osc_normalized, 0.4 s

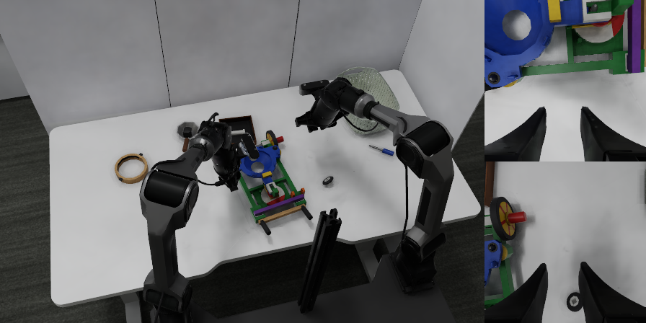R 396 -159 157, 33 2 -94, 5 -100 0, 28. L 301 101 114, 5 -16 -99, -100 -9 -4, 30. Camera -433 230 1231, 57 -12 -81, -21 -98 0

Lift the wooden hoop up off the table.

[-0.067, -0.243, 0.100, 0.007, -0.055, -0.065, 0.43, 0.120, 0.262, -0.035, 0.093, 0.001, -0.056, 0.38]
